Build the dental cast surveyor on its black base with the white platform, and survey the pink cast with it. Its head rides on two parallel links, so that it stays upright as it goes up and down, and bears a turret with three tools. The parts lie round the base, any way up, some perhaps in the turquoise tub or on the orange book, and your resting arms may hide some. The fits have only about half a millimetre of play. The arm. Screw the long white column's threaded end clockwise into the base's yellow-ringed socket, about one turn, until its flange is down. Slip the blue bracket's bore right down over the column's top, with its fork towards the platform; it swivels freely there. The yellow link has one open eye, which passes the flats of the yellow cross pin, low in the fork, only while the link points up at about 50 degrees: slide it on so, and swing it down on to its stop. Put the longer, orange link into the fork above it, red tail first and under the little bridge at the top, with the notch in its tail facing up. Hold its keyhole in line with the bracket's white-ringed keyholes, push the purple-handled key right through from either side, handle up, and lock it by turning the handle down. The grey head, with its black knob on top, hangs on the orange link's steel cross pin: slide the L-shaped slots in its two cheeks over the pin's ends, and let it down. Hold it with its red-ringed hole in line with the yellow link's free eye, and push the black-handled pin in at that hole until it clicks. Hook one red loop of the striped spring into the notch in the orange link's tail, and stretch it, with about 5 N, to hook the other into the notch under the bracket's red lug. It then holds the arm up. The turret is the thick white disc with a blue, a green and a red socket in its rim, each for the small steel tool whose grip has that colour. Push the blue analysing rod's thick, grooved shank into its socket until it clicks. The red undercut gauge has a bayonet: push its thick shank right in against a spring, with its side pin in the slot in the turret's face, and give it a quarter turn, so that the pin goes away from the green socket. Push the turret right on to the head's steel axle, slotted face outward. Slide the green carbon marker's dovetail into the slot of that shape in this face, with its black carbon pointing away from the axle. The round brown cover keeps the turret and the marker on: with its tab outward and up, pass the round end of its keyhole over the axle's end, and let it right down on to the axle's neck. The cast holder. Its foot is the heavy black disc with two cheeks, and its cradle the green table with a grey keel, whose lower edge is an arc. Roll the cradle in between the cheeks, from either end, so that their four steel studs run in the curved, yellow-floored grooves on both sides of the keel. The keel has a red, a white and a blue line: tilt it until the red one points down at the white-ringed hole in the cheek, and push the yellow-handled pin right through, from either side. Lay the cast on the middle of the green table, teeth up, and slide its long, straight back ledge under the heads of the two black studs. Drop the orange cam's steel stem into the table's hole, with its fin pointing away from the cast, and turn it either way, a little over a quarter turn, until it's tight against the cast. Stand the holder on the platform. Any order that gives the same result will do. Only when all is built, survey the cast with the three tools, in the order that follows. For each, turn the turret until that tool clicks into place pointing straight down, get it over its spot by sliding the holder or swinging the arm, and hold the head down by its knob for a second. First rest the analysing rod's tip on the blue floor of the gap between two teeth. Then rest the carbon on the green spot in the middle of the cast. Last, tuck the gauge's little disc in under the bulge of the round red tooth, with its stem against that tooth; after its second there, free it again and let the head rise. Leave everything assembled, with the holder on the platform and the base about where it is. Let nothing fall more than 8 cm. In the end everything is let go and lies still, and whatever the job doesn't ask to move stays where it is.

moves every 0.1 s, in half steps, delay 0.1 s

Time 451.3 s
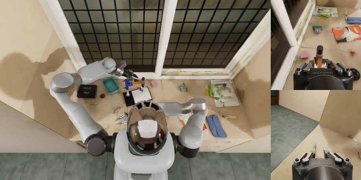C559 R456796345413544481466472589024e606736350 L505753425568573509512500401034e403662351

R440538470499496504500
R461524483e464536492
R465530490500498503500e466536489
R463536494
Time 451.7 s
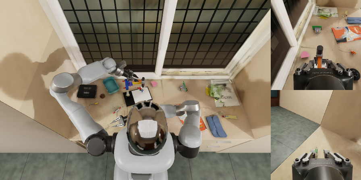C559 R447801341412542479465470589024e598742350 L505753425568573509512500401034e403662351

R461538490
R469532493499498502500
R482520497
R493520500e491518489
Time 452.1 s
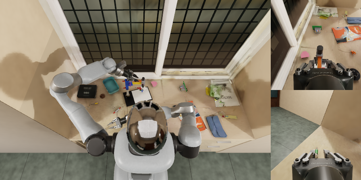C559 R440808339411541478464469588024e590747349 L505753425568573509512500401034e403662351

R495522497e493520485
R492520497
R494516498
R496514499
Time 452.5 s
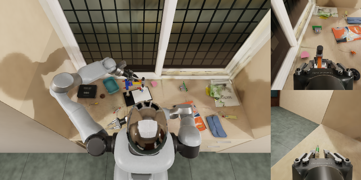C559 R439812339411541478464470588024e588750347 L505753425568573509512500401034e403662351

R495512497
R495512497
R495512497
R497512498e496514488
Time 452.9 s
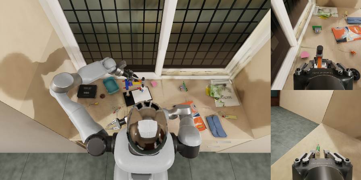C559 R438814339411541478464470588024e587751347 L505753425568573509512500401034e403662351

R498506499e501512488
hold
hold
hold
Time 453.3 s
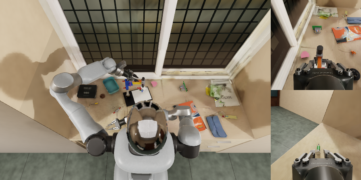C559 R437815339411540478464469588024e587752346 L505753425568573509512500401034e403662350

hold
R521494512 L488480489
R542488524501502498500 L475460480499500502500
R556484539504504498500 L466444476499500504500
R557482537504504498500 L466442472500498507500
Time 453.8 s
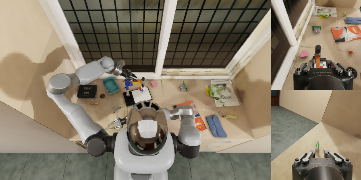C559 R442814342411541479465469588024e591751345 L501749423567574508512499401034e400659347

R555480533e552486488 L466446472
R556480535501504498500e552486485 L464454465499500504495
R558480536502506497500 L455462459497498508495
R561480535503506495500 L457460457497498508500
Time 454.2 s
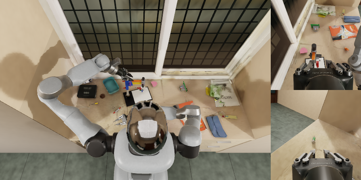C559 R454811349412543482466468589024e601747344 L493739416563577508514499401032e394655338

R539484525 L473472472
R539484525503504500500 L469484468499498504500
R548482529504504498500 L455490456500498507500
R563482539503506495500 L451486448500498507500e474482440
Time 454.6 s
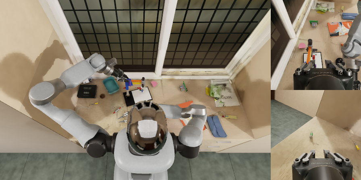C559 R463808354412546486468467589024e608743343 L485734410559580508516499401030e390652330

R540484526e531490483 L472492463e491474460
R539486525502504497500e531492480 L470500462498498506500
R547482528504506498500 L457510453497498508500
R561482538505508496500 L452508447498498506500
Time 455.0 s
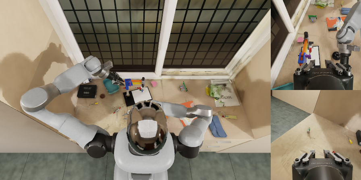C559 R472805360413548489471467590024e615739340 L477733401555583509517499402030e386650320

R540486526 L470506462
R539484525502504497500 L473512462499500504500e495486462
R549482527502504497500 L463522455498500506500e493484454
R563480539505506496500 L455526449498498506500
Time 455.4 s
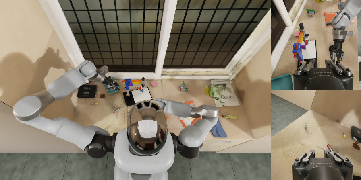C559 R479803364414550493473466590024e621736338 L470735394553585508518498402030e382651312

R540486526504504498500 L472518463
R539484525504504498500e522490479 L476520464498500503500e494496467
R548480529502504497500e527488475 L465530459498500506500e497492459
R561480538503508495500 L458538451500498507500
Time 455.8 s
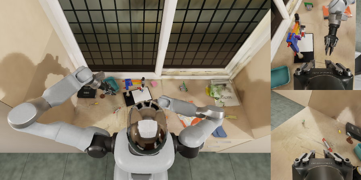C559 R490800371415553497475464590024e627731334 L461740385549587508520498402030e379652303

R539486525504506498500 L477524467
R540486523504504498500 L480526466499500502500e502488470
R548482529502504497500 L469534461499498504500e508478464
R562480541503506495500 L462544454498498506500
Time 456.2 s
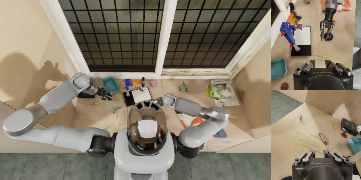C559 R500798377416555502477463590024e632728330 L455747378546589508521498402030e377653295

R541486529504504498500 L479528468
R542488527504506498500 L482530470499500502500
R551484531503506495500 L472540466e512478476
R561480538505506493500e521486473 L469548457498498503500e516472474
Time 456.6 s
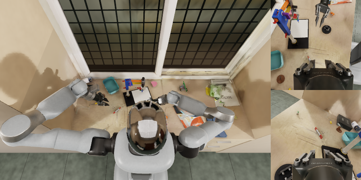C559 R509795383418557506479461590024e636724327 L449754371543590508521498402030e377652289

R539484527504504498500e512496479 L476532471
R542488527503506500500 L481534472
R553486529502506497500 L473544469500500503500
R565482540503506495500 L470552459499498504500
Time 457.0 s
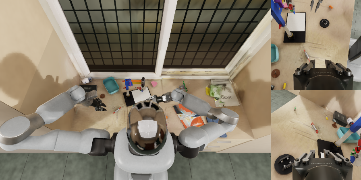C559 R518792388419558509481460590024e639721324 L443762364541591507522498403030e379648285

R541486529504504498500 L482532473
R541488529504504498500 L483534471499500502500
R550484530502504497500 L476546471
R565480543503508495500 L473556462498498503500
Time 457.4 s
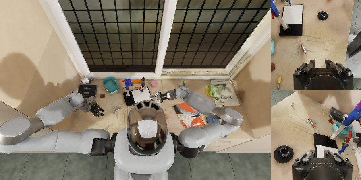C559 R527790394421560513483458589024e641718321 L438771358539592508523498403030e380647283

R544486531504506498500e508496486 L482538473
R540488526504504498500e505500486 L486538475
R546488525 L479550473500500503500
R556484535502504497500 L476560464
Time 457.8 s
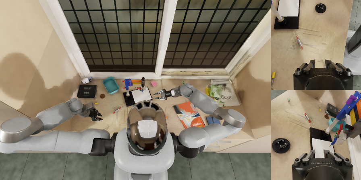C559 R536787400423561516484457589024e642717319 L433780352537593507524498403030e380647284

R539488527 L487540476
R530488521 L488542479
R530490516 L484554481500498503500
R537488524501502498500 L482566470
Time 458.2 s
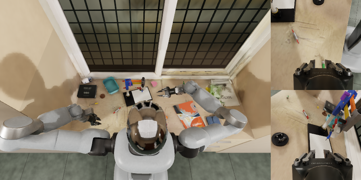C559 R543785404423562517485456589024e643715318 L430790347536593507524498403030e378649287

R526492518 L489542480
R511494508 L490544486
L493552493
L495554487
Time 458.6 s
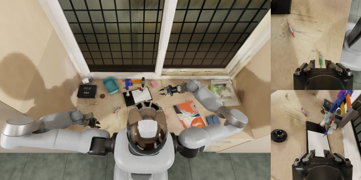C559 R547784407424563518485456589024e643714319 L427801343535594507524498403030e376655290

L493540493
L497534498
L502528501
L502522504
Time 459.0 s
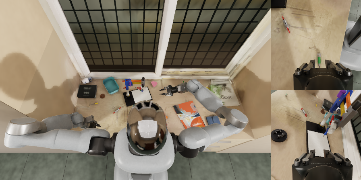C559 R547784407424563518485456589024e643714318 L427809341535593507524498403030e373662291

L501518506
L501514506
L500512503
L499512504
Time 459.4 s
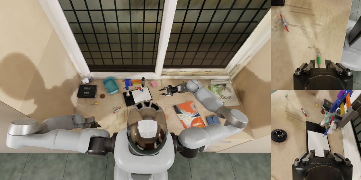C559 R547784407424563518485456589024e643714318 L427812341535593506525498403030e372667292

L501514506
L501512506
L500506503
hold
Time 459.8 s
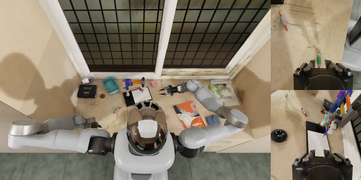C559 R547784407424563518485456589024e643714318 L427815341535593506525497403030e371669292

hold
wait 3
R479504488 L504484522
R457506475 L510468541
R440508463497498500500 L513456558
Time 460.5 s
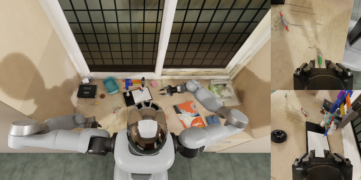C559 R545784406424563519486456589024e643714318 L427813344535594506525497403030e371669292

R435508460494498501500 L515454559
R438508464494498501500 L514456556
R435506460494496501500 L513456558
R435506460494496501500 L513454558
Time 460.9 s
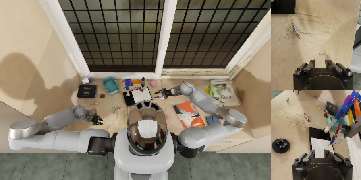C559 R534785399424563516485459590024e643716319 L430804354535594506525497403030e370671291

R431506459493496503500e486530510 L514452564
R453504472e489526505 L509470543
R452502471496498502500 L508472545
R447504468494498501500 L511468551
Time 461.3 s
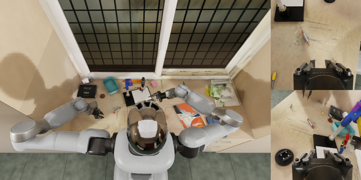C559 R524786392424563513484462591024e640720321 L432797364535594506525498403030e369678291

R429504458492496501500 L515458569
R453504472 L510472546
R453502472496498502500 L510476548
R447506468494498501500 L513476558
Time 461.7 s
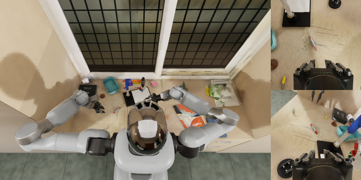C559 R514786387423563509483466592024e638723324 L434792373535593507524498403030e368689291

R430504456492496501500 L519470574e520634534
R453502472e480530511 L512478550e515578528
R453502472496498502500e480532508 L513484551
R444506468494498501500 L513488562
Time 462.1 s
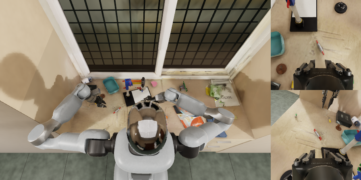C559 R504787381423564506482470594024e634727327 L437787385534594507524498403030e371711297

R429502458492496501500 L520488573
R455502474494498501500 L508490547e512508545
R456504472496498502500 L509496543e511496544
R445508467492498501500 L507500556
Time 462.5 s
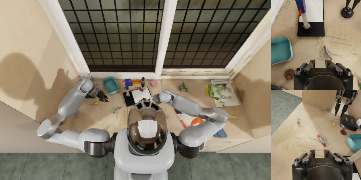C559 R495788375423563502481474595024e629732330 L440785396535593507524498403030e375719308

R429506455491496503500 L515498566
R455504474e472528509 L509498540
R460506474494498501500e471530507 L504496529e504482529
R446506469493498500500 L507496532e505476535
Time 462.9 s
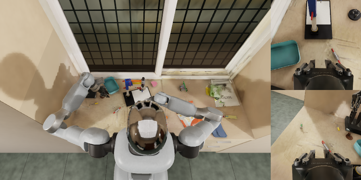C559 R485789369422563498480478596024e624737333 L442785406535593507525498403030e379722317

R431506459492496501500 L503494541
R457506475 L503498527
R458508476494498501500 L501500508
R446512472493498500500 Le492474504
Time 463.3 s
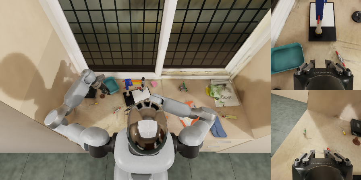C559 R475789363422562494478482596024e617742336 L443785412535593507525498403030e380719322

R432512457492496501500 Le492470504
R458508476 L494500501
R460510477494500501500
R446514472493500500500
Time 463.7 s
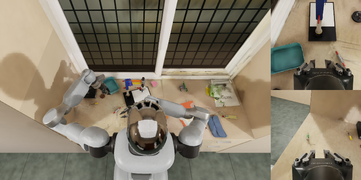C559 R465791357422561490477486596024e609746338 L443785412535593507525498403030e379716323

R432514457490496500500 Le493478503
R457510475494498501500 Le493472503
R459514479494500501500 L494498498
R449520472493498500500
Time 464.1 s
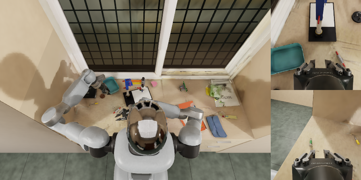C559 R456792352422561486475490596024e602750340 L443785412535593507525498403030e379713323

R434520459492496501500e444518514
R460514477
R463520479496500499500 Le498480503
R450526477494500498500 Le497478505
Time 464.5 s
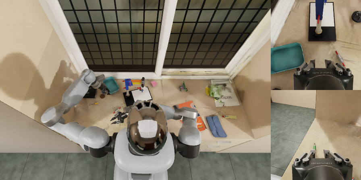C559 R447795346422559482474495596024e594753342 L443785412535593507525498403030e379713323

R437532461492498501500
R462522478
R473534486496500499500e474500509
R471540489e470498511
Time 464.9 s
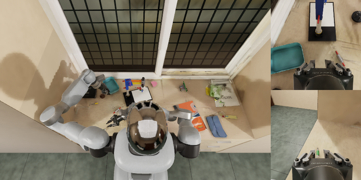C559 R438800341421558479473499596024e585757341 L443785411535593507525498403030e378710323

R470544487 Le498484503
R478536490498498499500 Le497480505
R485532494
R490528498
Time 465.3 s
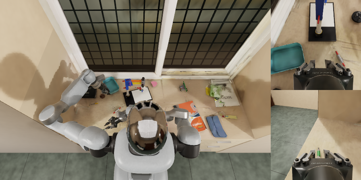C559 R433807339422558478473500596024e581757342 L443785412535593507525498403030e378708323

R491524496
R492518497
R494516498
R494514498 Le499486504
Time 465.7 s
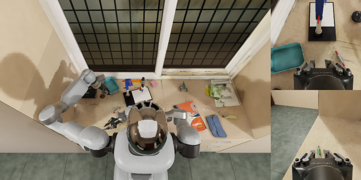C559 R432811339422558477472500596024e579758342 L443785411535593507525498403030e378707323

R493514495e493496507 Le499484504
R492514497e493496507
R496512499
R496506502
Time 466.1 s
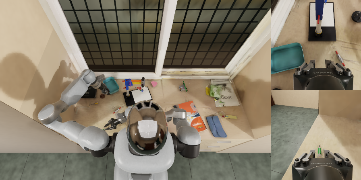C559 R431814338422558477472501596024e578758342 L443785411535593507525498403030e377705324

hold
hold
hold
hold
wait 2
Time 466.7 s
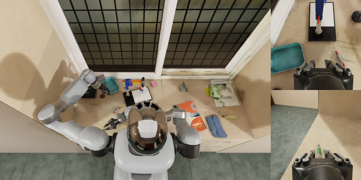C559 R431814338422558478473500596024e577758342 L443785411535593507525498403030e377705324

hold
R497506498
R492512497
R491518496
R492518497
R492518497
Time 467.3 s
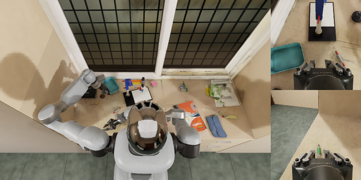C559 R429817338422558478473500596024e576759342 L443785411535593507525498403030e377705324

R492516497
R494510498
R496510499
R496510499
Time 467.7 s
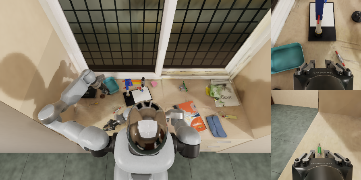C559 R428819338422558478473500596024e574759341 L443785411535593507525498403030e377705324

R495512497
R494510498
R494506498
R497502498
